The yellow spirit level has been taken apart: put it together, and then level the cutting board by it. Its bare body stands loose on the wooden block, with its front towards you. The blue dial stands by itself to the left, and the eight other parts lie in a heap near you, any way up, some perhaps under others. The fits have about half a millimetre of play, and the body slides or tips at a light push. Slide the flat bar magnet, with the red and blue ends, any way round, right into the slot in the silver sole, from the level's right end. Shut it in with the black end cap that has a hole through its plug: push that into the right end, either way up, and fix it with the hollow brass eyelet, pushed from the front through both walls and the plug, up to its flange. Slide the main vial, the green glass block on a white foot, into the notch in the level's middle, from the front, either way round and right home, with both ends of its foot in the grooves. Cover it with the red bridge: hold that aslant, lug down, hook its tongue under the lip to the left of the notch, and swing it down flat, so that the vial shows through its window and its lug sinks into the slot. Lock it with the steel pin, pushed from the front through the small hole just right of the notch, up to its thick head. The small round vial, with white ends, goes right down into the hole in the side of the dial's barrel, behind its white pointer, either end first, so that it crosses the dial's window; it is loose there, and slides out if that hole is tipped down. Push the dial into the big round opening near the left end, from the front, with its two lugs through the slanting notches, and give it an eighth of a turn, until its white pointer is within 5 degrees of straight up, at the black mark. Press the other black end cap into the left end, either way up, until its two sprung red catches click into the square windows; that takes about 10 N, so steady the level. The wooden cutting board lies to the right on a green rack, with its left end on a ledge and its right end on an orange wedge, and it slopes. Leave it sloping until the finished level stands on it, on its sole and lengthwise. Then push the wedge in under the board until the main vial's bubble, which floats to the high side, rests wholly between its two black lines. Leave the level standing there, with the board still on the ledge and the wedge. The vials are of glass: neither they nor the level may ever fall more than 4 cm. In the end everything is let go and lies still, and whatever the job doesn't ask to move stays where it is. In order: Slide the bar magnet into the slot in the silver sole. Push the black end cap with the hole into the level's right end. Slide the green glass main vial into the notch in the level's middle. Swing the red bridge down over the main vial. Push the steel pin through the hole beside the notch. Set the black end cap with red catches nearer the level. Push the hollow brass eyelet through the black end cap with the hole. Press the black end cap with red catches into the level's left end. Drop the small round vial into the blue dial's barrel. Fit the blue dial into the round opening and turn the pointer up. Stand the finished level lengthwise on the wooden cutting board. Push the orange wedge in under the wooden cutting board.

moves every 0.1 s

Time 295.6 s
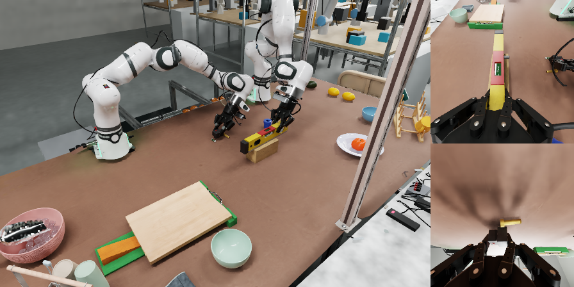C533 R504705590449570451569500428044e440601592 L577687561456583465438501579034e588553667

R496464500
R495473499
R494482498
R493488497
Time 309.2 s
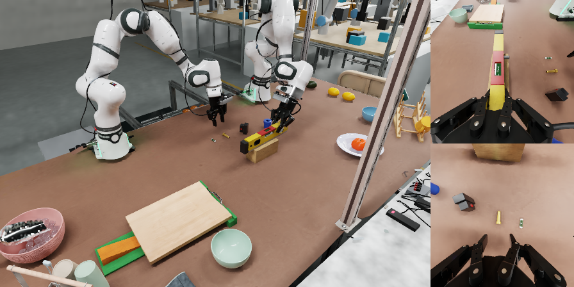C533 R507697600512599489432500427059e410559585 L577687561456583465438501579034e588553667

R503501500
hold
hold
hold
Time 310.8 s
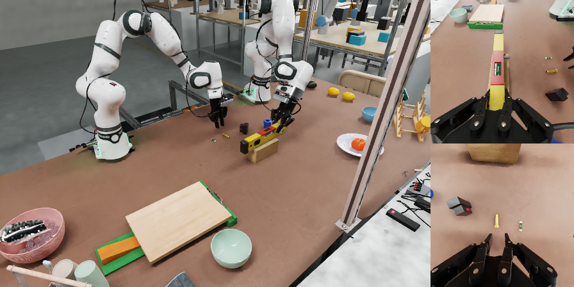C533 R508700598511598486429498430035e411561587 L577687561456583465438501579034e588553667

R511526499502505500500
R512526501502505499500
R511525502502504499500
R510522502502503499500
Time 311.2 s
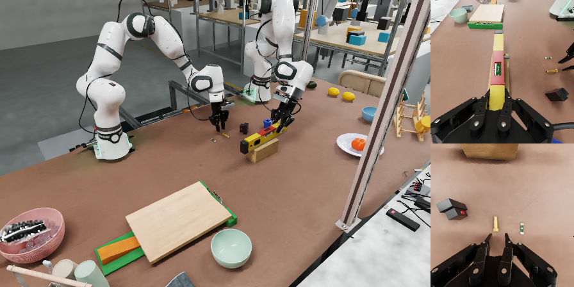C533 R509705596510598485427497432035e414564589 L577687561456583465438501579034e588553667

R508521503502502499500
R508518503502502499500
R507517503503502499500
R507517503503502499500
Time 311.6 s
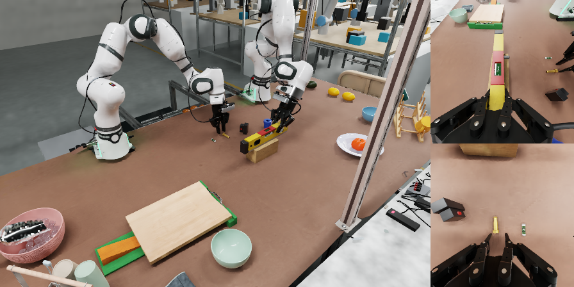C533 R510708596510598485426497433035e416566590 L577687561456583465438501579034e588553667

R507516503503501498500
R507515502503501499500
R506513502
R506511503
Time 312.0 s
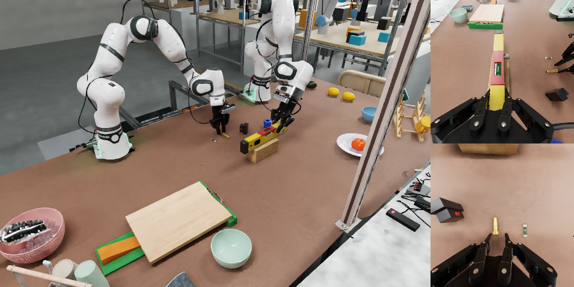C533 R510709596510598485426498433035e417567591 L577687561456583465438501579034e588553667

R506509503
R505509503
R505509503
R504509502
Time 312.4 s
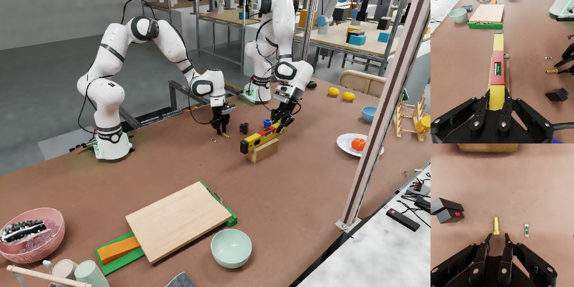C533 R511710597510599487425499434035e418568591 L577687561456583465438501579034e588553667

R504507500
R503504500
hold
R500498501
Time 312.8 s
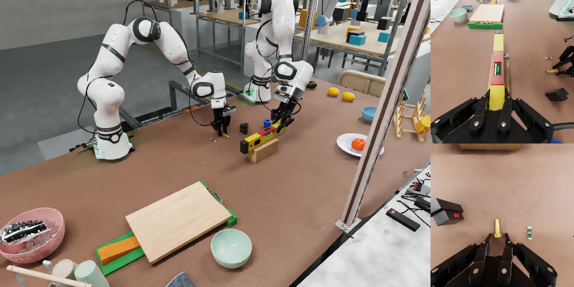C533 R512712597511599487425500434035e419569591 L577687561456583465438501579034e588553667

R498498501
R498498500
R498498500
R498498500
R498498500
R498498500
R498498500
R498498500
R498498500500500500465
R498498500500500500465
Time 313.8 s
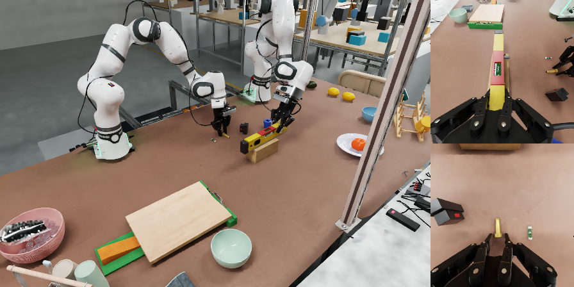C533 R512712597511599487425500433026e419569591 L577687561456583465438501579034e588553667

R498498500500500500466
R497499500500500500482
R497499500500500500482
R497499500500500500482
R498499500
R498499499
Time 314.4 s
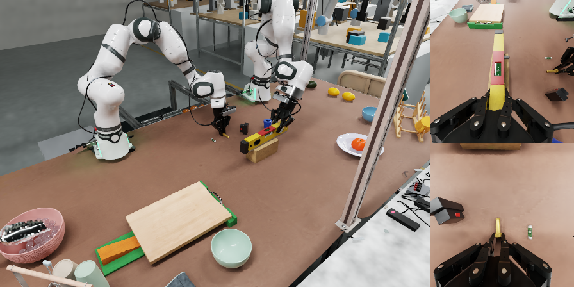C533 R512712597511599487426500433018e419569591 L577687561456583465438501579034e588553667

R499499499
hold
R500497499
R501495499
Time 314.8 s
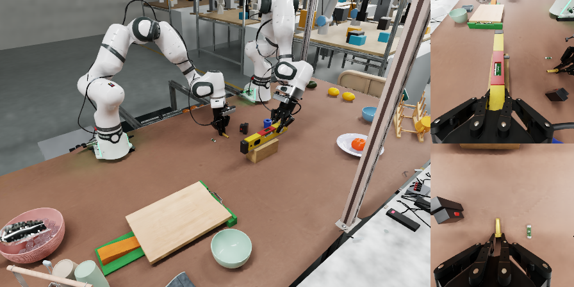C533 R511712597511599488425500433018e418568591 L577687561456583465438501579034e588553667

R501488499
R501481499
R500473499
R499467499
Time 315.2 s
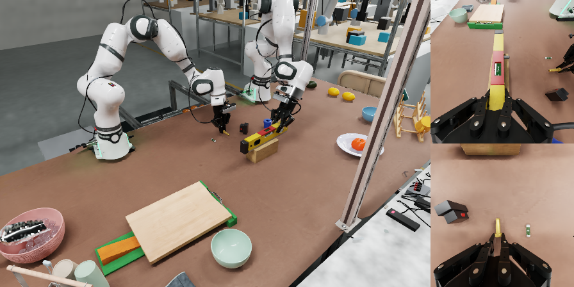C533 R512707598512599488425501434018e416566590 L577687561456583465438501579034e588553667

R498469498
R498474497
R498484496
R498492495
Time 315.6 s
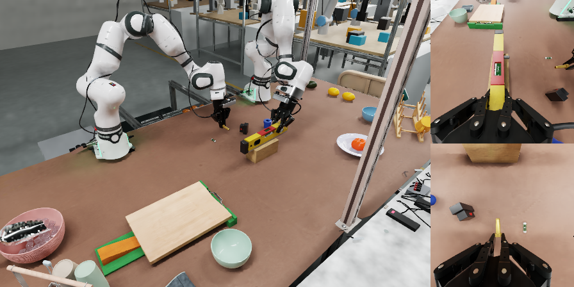C533 R512700598511599490426502433018e413562587 L577687561456583465438501579034e588553667

R499497495497500500490
R500499495496500500490
R501499496496500500490
R502499496497501500490
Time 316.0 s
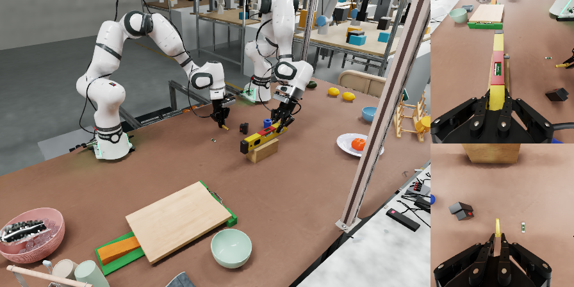C533 R511699597511599489426501433018e413562587 L577687561456583465438501579034e588553667

R503499497
R503499498
R503499499
R503499501
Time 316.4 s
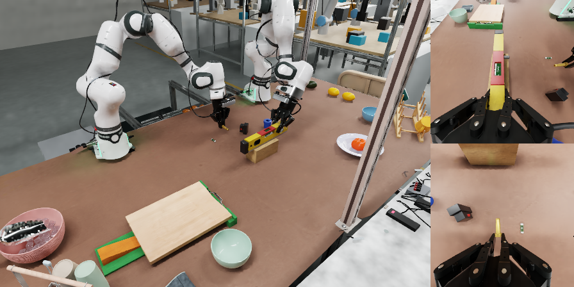C533 R511699597511599487425500433018e413561587 L577687561456583465438501579034e588553667

R503500501
R502500501
R502501501
hold
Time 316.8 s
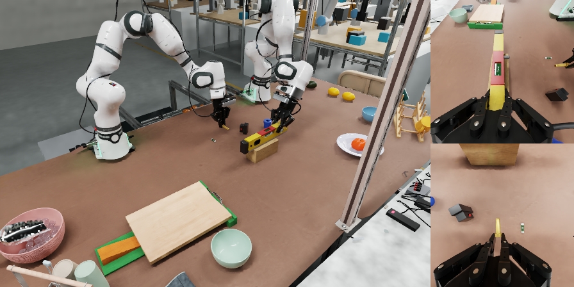C533 R511699597511599487425500434018e413561587 L577687561456583465438501579034e588553667

hold
R501502500
R501502499
R501502499
R501502499
R503500493
R505498486
R510494473499500499490
R513490462
R512490464498499499490
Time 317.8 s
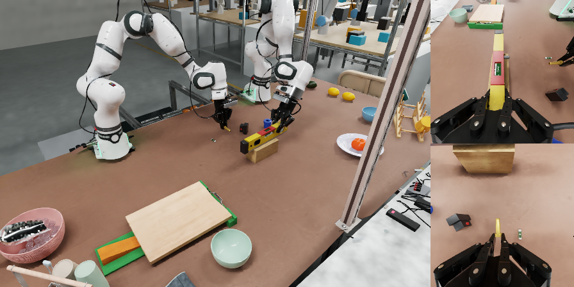C533 R514698589511598485424499436018e414561585 L577687561456583465438501579034e588553667

R511488462
R510486463
R510485464500497499490
R510483461
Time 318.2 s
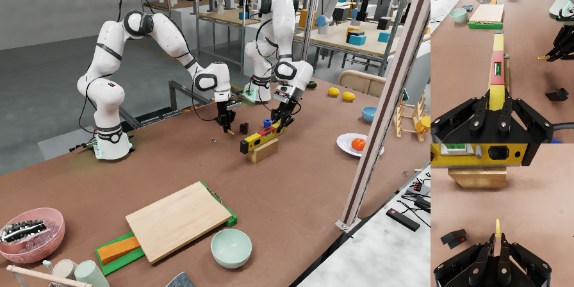C533 R518696577512598483423498436018e416561583 L577687561456583465438501579034e588553667

R511481460500497499490
R510481462
R510481462500498499490
R510481462
